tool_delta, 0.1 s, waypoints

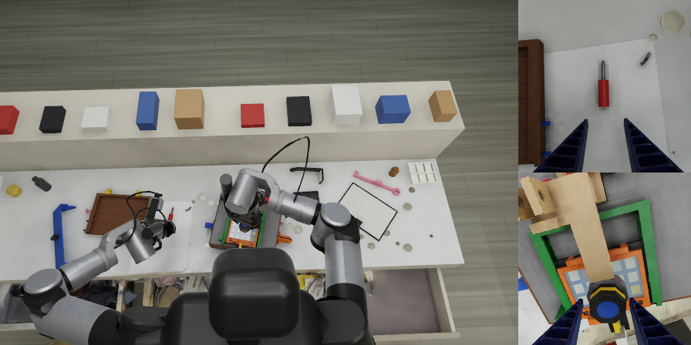R -44 1216 362, -1 100 1, 92 1 -40, 48. L -339 1281 386, 6 87 49, 99 0 -12, 39. Camera 1341, 1 91 42, 100 -1 0

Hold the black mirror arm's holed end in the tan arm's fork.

R505504476500500500501 L500500499500500500501
